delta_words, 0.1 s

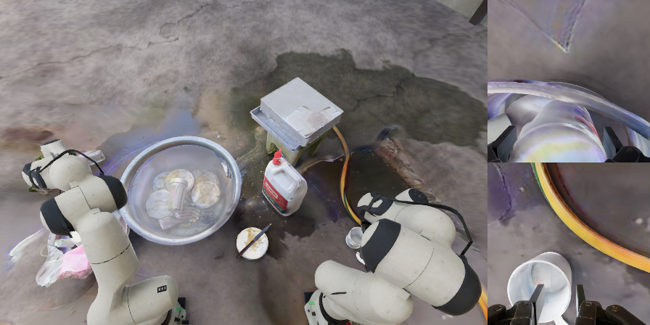R 539 1175 408, -7 100 2, 99 7 -7, 36. L -727 1187 507, 12 89 -45, 79 19 59, 88. Camera 1282, 0 84 55, 100 0 0

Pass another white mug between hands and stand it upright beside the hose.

R right 3 up 11 near 12 tipnear 1 cw 1 tipright 2 open 1 L right 4 up 5 near 2 tipaway 0 open 1
